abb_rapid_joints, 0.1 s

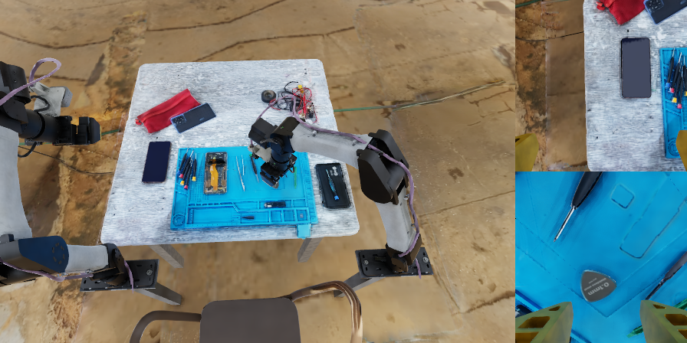R joints 50 124 100 -61 1 3, 282 -69 54, 6 6 -100, 73 -68 1, 45. L joints 12 76 97 -83 7 11, 274 439 311, 49 -2 -87, -1 -100 2, 94. Camera -170 13 876, 49 -3 -87, -5 -100 0
T_ROB_R: MoveAbsJ [49.8,123.9,99.8,-61.0,0.8,2.6], vmax, fine, tool0;
T_ROB_R: g_MoveTo 45.1;
T_ROB_L: MoveAbsJ [12.3,76.1,97.4,-82.9,7.0,10.6], vmax, fine, tool0;
T_ROB_L: g_MoveTo 94.4;

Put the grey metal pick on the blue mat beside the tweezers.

T_ROB_R: MoveAbsJ [50.0,124.4,100.4,-61.4,0.3,2.3], vmax, fine, tool0;
